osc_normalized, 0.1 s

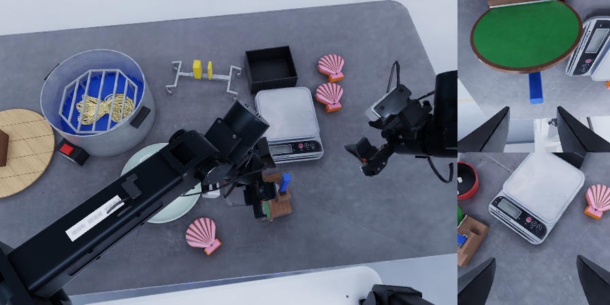R 308 -288 210, 45 34 -82, 60 -80 0, 70. L 262 -116 168, 6 -57 -82, 100 3 6, 39. Camera 60 -22 763, 40 -2 -92, -10 -100 -2

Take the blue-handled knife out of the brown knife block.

[0.000, 0.000, 0.000, 0.000, 0.000, 0.000, -0.64, -0.001, 0.003, -0.024, 0.027, 0.013, 0.013, 0.09]
